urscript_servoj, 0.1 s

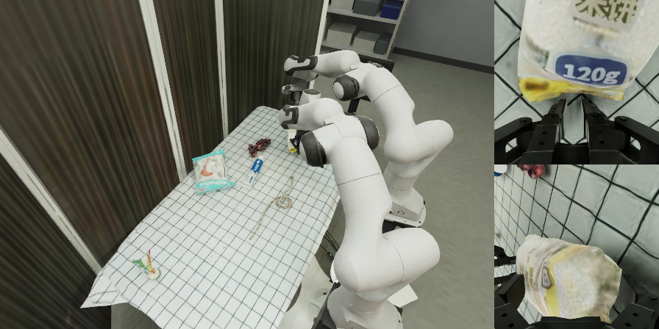R joints -32 65 -8 -56 30 76 -111, 541 -516 53, -28 70 -66, 26 -60 -75, 85. L joints -41 58 -19 -73 20 128 -65, 432 -358 22, 1 0 -100, -70 -72 -1, 15. Camera 112 704 989, 36 -61 -70, -86 -51 0
servoj([-0.5632, 1.1366, -0.1352, -0.9797, 0.5213, 1.3314, -1.9429]) # right
rq_move(0) # right
servoj([-0.7226, 1.0051, -0.3266, -1.2758, 0.3524, 2.2262, -1.1383]) # left
rq_move(210) # left

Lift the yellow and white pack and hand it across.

servoj([-0.5790, 1.1654, -0.1222, -0.9172, 0.5170, 1.2605, -1.9519]) # right
rq_move(211) # left
